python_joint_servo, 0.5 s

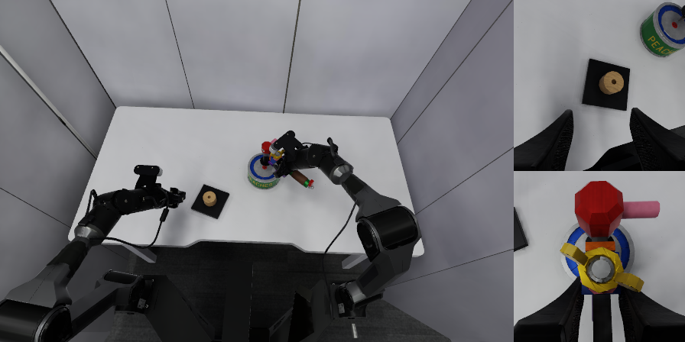R joints 20 100 -69 26 35 -44, 388 -107 156, 38 40 -83, 72 -69 0, 29. L joints -8 62 -35 -25 36 14, 252 215 176, 47 -33 -82, -17 -94 29, 49. Camera -89 -22 936, 50 -1 -87, 2 -100 2
right.servo_j([0.353, 1.750, -1.204, 0.453, 0.613, -0.760])
right.gripper.move(0.029)
left.servo_j([-0.135, 1.075, -0.613, -0.445, 0.635, 0.241])
left.gripper.move(0.049)

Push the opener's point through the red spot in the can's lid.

right.servo_j([0.359, 1.753, -1.203, 0.454, 0.619, -0.758])
right.gripper.move(0.000)
left.servo_j([-0.134, 1.073, -0.611, -0.445, 0.635, 0.242])
